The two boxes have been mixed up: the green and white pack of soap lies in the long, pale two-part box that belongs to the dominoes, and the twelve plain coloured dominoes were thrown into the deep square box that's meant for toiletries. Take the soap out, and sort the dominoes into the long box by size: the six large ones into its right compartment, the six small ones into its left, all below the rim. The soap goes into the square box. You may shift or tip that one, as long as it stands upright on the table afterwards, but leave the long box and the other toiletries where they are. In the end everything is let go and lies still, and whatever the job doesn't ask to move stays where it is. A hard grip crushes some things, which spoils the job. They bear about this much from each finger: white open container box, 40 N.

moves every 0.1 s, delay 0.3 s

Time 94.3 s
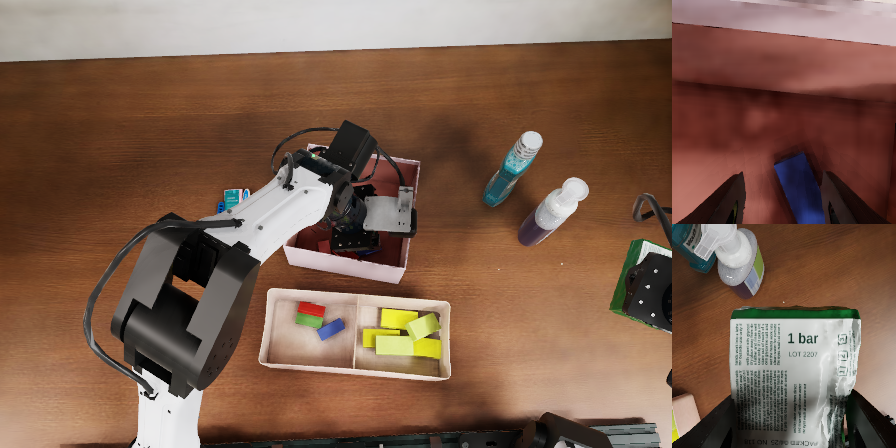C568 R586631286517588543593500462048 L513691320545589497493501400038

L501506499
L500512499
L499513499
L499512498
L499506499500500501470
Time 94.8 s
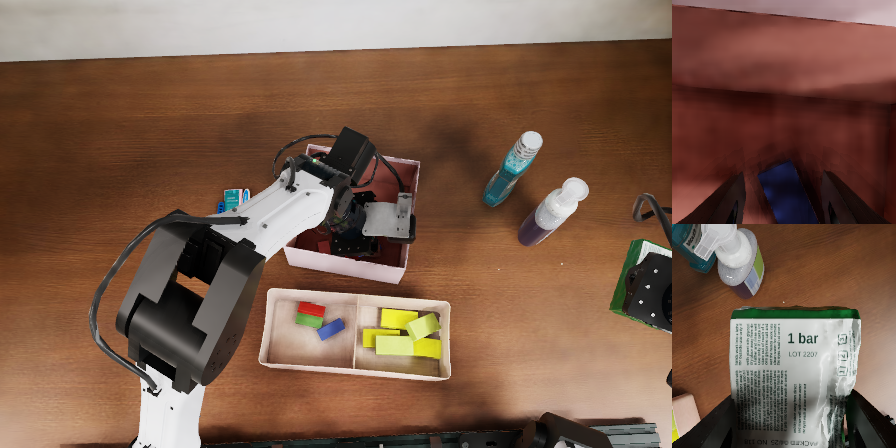C568 R586631286517588543593500462048 L514693319546589495491499400038

L499505499500500501470
L498505498499500501487
L498505498499500501490
L501488506499500501490
L504471513499499501490
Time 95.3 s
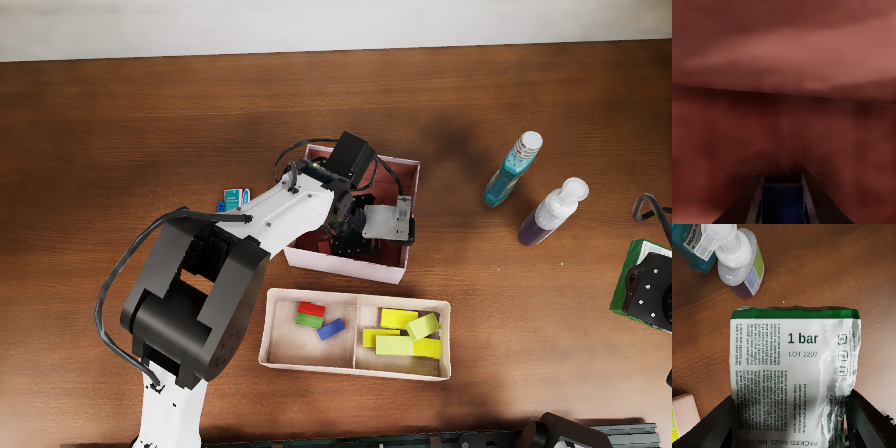C568 R586631286517588543593500462048 L514695319547588495491499400018

L504448518
L504430522505499498490
L495429506506499497490
L488430492508500496490
L483429479508500496490
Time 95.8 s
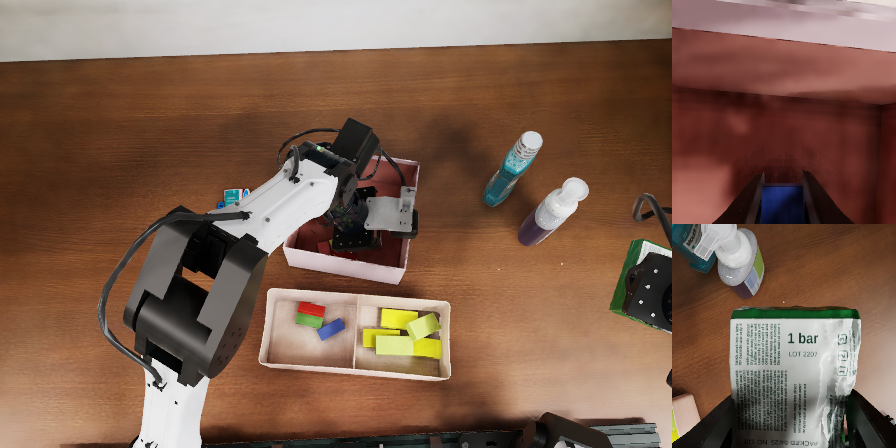C568 R586631286517588543593500462048 L514689319543590490491493401018

L479434469506500497490
L485455479505500498490
L493474491504500498490
L496487498
L496490498
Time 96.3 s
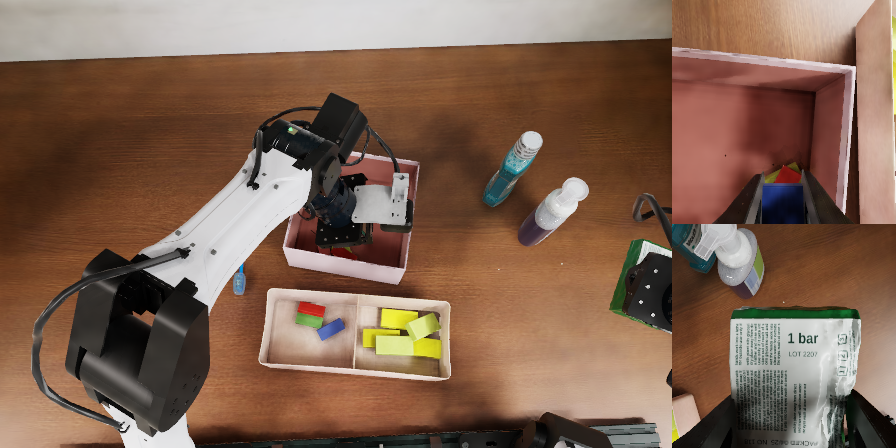C568 R586631286517588543593500462048 L508667312544589493491496400018

L497489499
L498488499
L498489499
L499490500
L499493500
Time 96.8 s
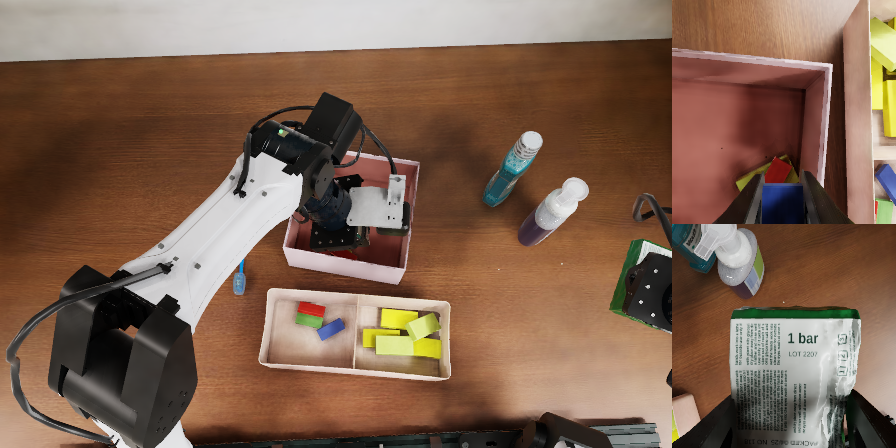C568 R586631286517588543593500462048 L507665311545589493491497400018

L500498499
hold
hold
L492506489500500503490
L484511478500499506490
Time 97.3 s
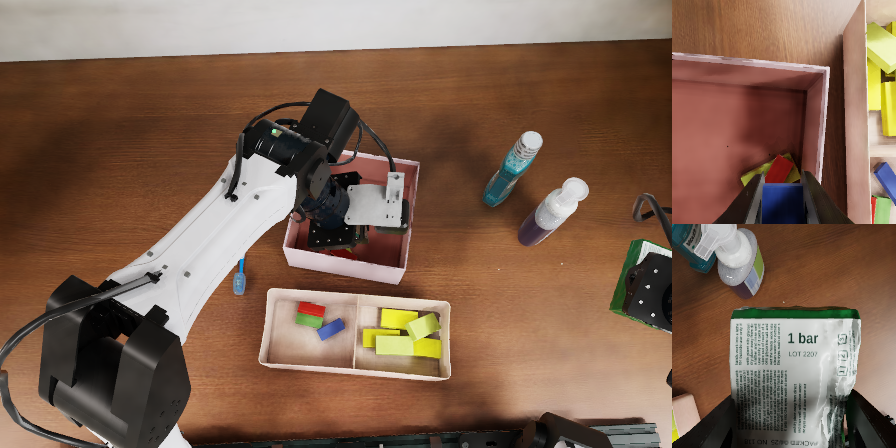C568 R586631286517588543593500462048 L507663311546589495491499400018

L478515472501499508490
L478516474503499509490
L477518475504499510490
L477520475504500511490
L478521474503500512490
L479522475503500512490
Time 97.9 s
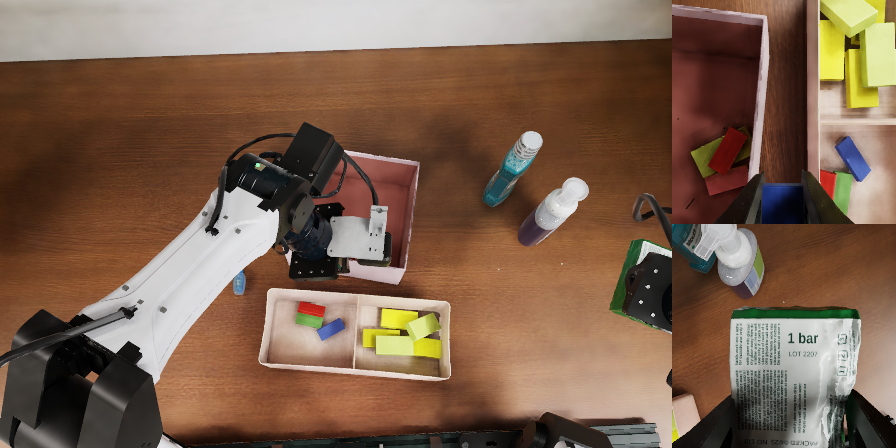C568 R586631286517588543593500462048 L499667300540591493492496400018

L479524476504499511490
L479526477504499511490
L481529479503499510490
L483532482503499510490
L489537490502499507490
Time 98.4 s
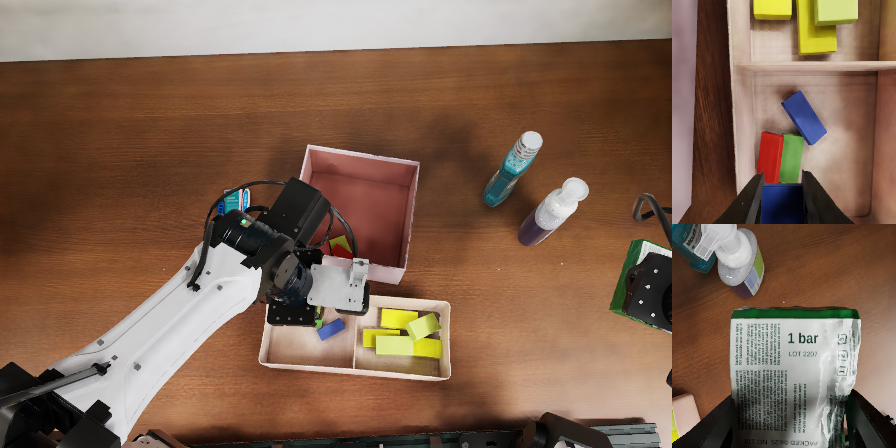C568 R586631286517588543593500462048 L490675288530595494491497400018

L493539496502499505490
L496528499501499504490
L496519497498499505490
L498511499499499504490
L499509501500499504490
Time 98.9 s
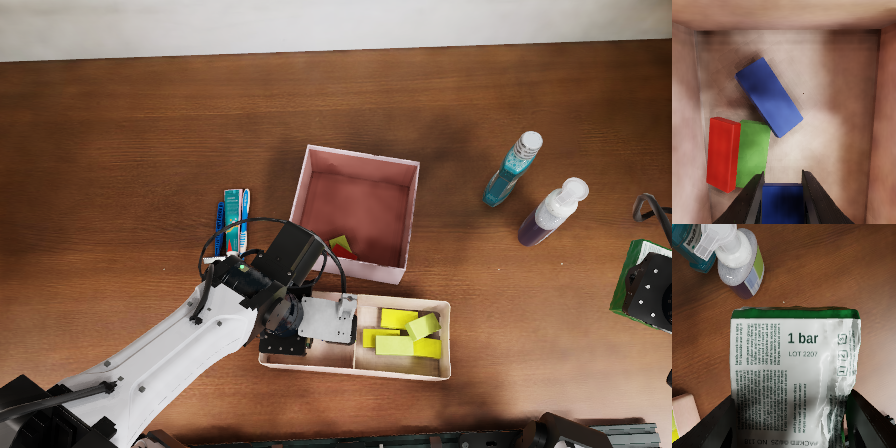C568 R586631286517588543593500462048 L485687282524597499492500400018

L499509501500499504490
L499509501500500504490
L499508500499500503519
L499505500500500502519
L508482503500500500513
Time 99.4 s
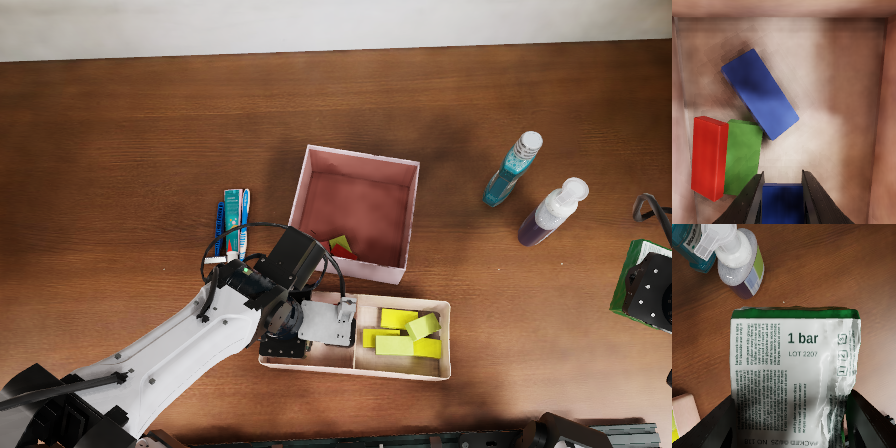C568 R586631286517588543593500462048 L484690281522598498492500400018

L517460506
L523442518502501495500
L526434530505502489500
L520440539504503487500
L516446547502504485500
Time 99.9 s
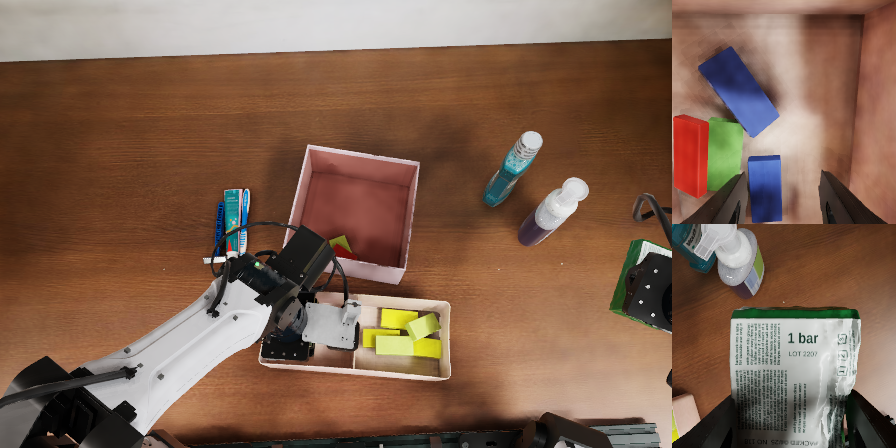C568 R586631286517588543593500462048 L485686280517598493492495400036

L511453554501505485505
L509459553500507486505
L510459552500508485506
L510458553501508485500
L510458554502508484500
